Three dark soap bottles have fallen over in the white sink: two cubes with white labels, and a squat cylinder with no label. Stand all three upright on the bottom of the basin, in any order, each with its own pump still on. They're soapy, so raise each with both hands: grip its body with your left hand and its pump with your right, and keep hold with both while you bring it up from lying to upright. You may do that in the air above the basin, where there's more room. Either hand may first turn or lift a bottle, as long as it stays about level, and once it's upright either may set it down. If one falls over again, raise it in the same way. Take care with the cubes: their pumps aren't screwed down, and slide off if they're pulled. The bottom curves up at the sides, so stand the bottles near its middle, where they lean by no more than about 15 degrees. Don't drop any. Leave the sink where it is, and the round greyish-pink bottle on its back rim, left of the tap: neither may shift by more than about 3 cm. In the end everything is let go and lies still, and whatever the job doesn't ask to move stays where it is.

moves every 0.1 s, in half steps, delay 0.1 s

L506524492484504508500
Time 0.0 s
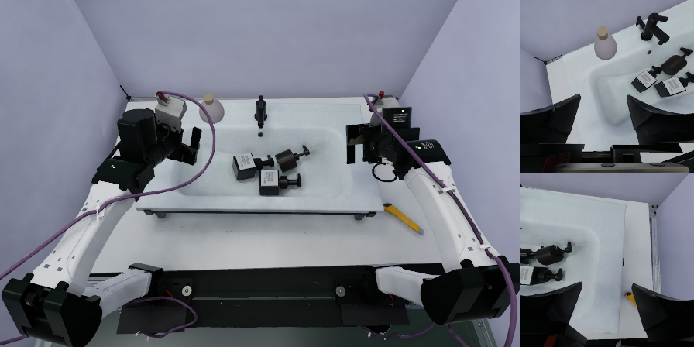C561 R576659358503568573600492504095 L448651364527540588593513466095

L513546484467506517500
L529568478447520534500
L542570475439532546500
L550564476437550555500
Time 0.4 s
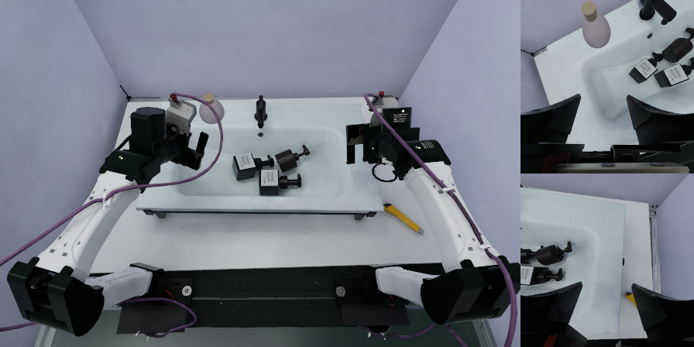C561 R576659358503568573600492504095 L452659363527557577590514458095

L552564472434564561500
L553562473437574558500
L555560475440580556500
L558560475445578546500
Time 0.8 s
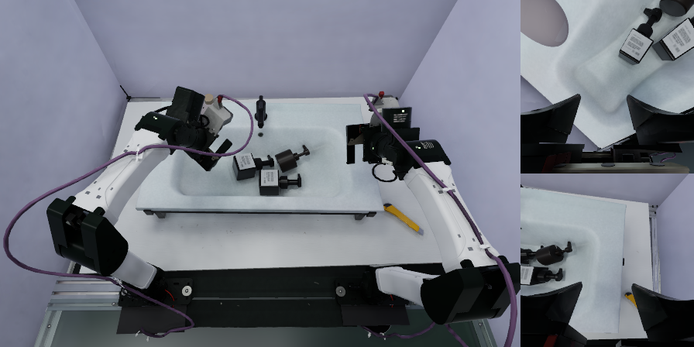C561 R576659358503568573600492504095 L462669364526584548569519430095

L562556477447576537500
L561550483457560526500
L558542488464546520500
L551530496476528512500
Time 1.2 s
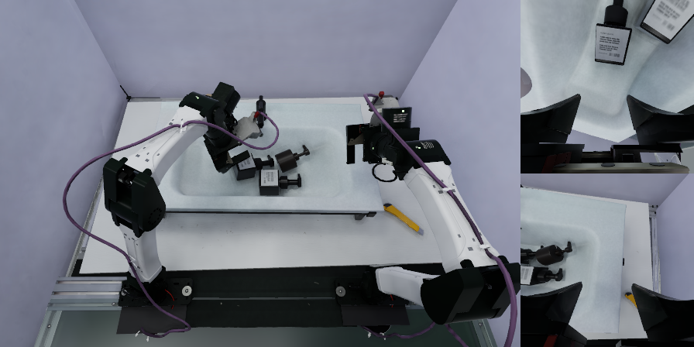C561 R576659358503568573600492504095 L472679365519596519538510408095

L549520503485518504500
L530506498491510502500
L515498493494506500500
L507490489494504500500
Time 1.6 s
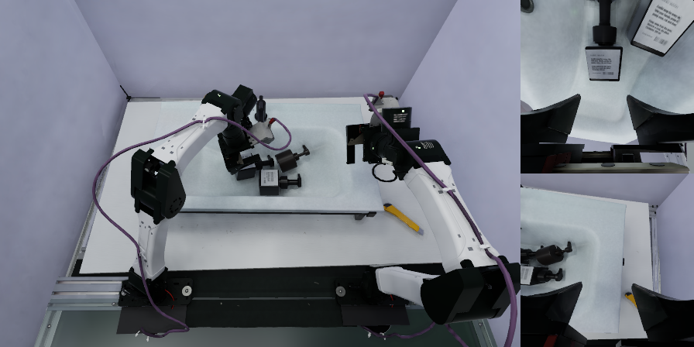C561 R576659358503568573600492504095 L479684367516598511530506405095

L505488491
L505488491
L505492491
L504496492
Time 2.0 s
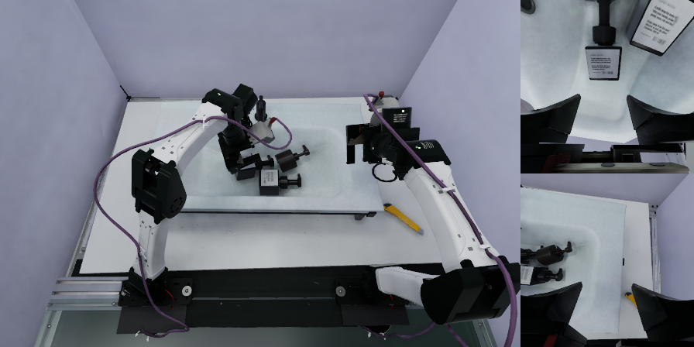C561 R576659358503568573600492504095 L479683367516598511530506405095

L504500492
L503502495
hold
hold
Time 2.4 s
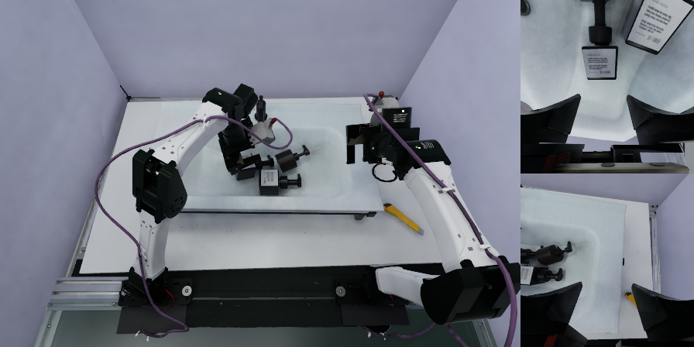C561 R576659358503568573600492504095 L479683366517598509528504404095

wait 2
L506520516503496500500
L510540528504494499500
L517564533504494499500
L518576534506494498500
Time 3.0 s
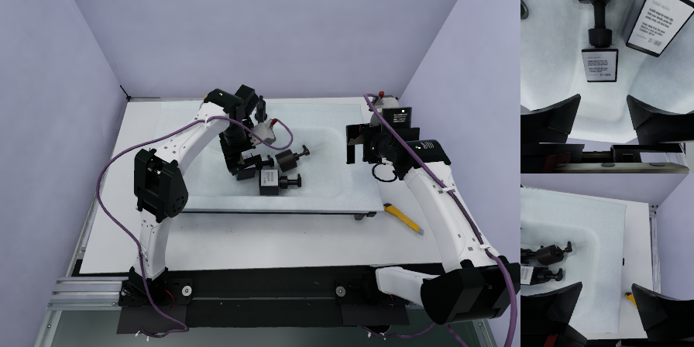C561 R576659358503568573600492504095 L480685367517598509528504404095

L508574516501494502500
L501566502497494505500
L499542498498494504500
L499526498
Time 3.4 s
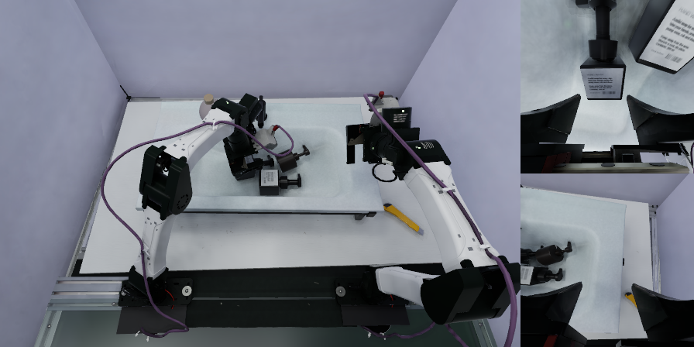C561 R576659358503568573600492504095 L482695369516598508528503404095

L497514500
L496510501
L496510501
L494510500
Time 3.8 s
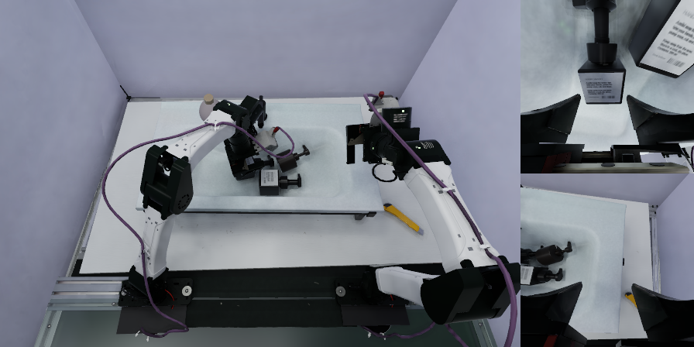C561 R576659358503568573600492504095 L482696369516598508529503404095

L494508500
L496506501
hold
L500498503
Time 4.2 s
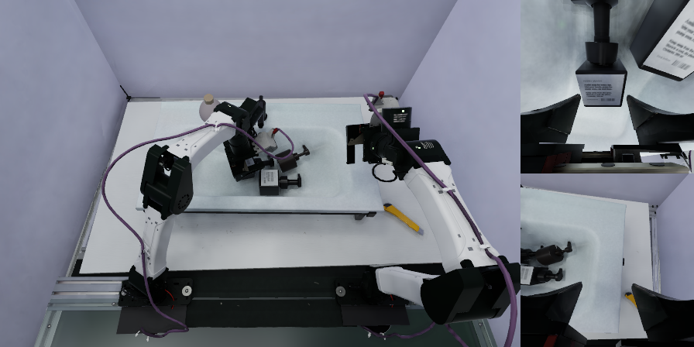C561 R576659358503568573600492504095 L482698369515599508531503405095

hold
hold
hold
hold
L499498498500502500460
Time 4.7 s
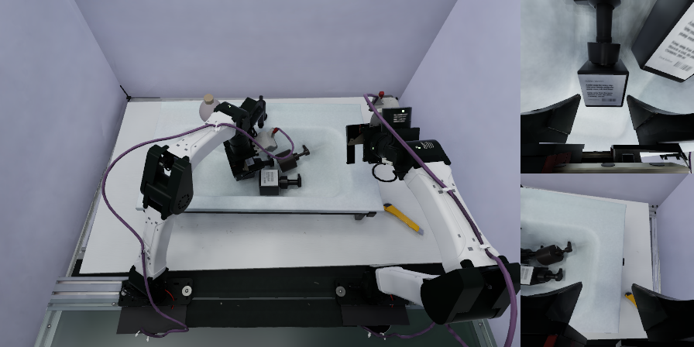C561 R576659358503568573600492504095 L482698369515599509531504405095

L499498498500502500460
L499498498500502500467
L498496501500500500487
L498498501500500500487
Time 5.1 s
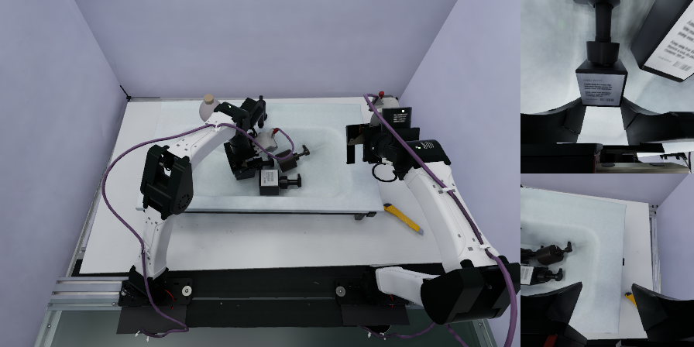C561 R576659358503568573600492504095 L482698369515599508531503405064

L498498501500500500487
L497488500500502497490
L496480501502504496490
L488470502506508492490
L481460503509512489490
L456442500518524487490
L432424503526534484490
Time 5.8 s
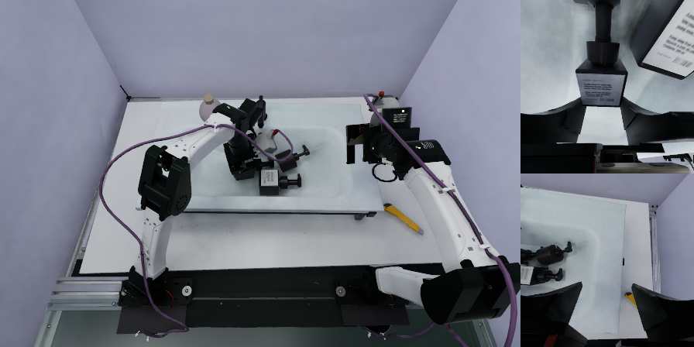C561 R576659358503568573600492504095 L481698368516598509527504404064

L393398501537548482490
L371376501547558479490
R479482497509472495474 L382362502558564472490
R459464495519444492474 L405358502565568469490
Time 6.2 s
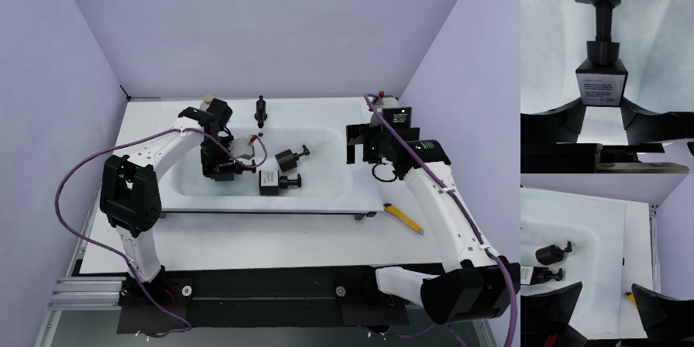C561 R575659358502568573600492504091 L462689363522597514510512401064

R426430486543408482484 L455370509570564468490
R401390484566382479500 L494382515571560467490
R383364475589370472500 L557372528586562459490
R371352470602366469500 L602354540599566451490
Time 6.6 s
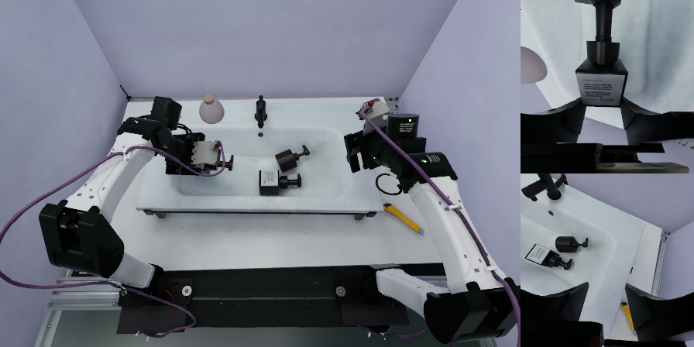C561 R567653354477559578590483539070 L448673360538587532490538408064

R363364458611368464500 L645332533609570440490
R358370446615370463500 L671308526615570432490
R354378432621374464500 L689300498610580426490
R355382418626378467500 L691294470603588424490
